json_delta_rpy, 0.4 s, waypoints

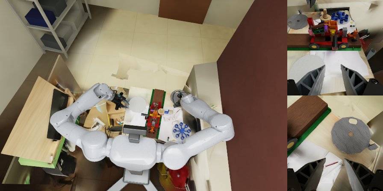R 473 -298 131, 41 7 -91, 50 -85 16, 33. L 369 109 191, -6 -71 -70, -100 9 0, 28. Camera -155 -47 1355, 48 3 -88, 10 -99 2

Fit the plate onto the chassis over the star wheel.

{"right": {"position": {"x": 47.2, "y": -49.0, "z": -26.9}, "rotation": {"roll": 2.8, "pitch": -5.2, "yaw": -27.1}, "grip": 0.41}, "left": {"position": {"x": -0.2, "y": -0.1, "z": -0.2}, "rotation": {"roll": 0.0, "pitch": -0.1, "yaw": 0.0}}}
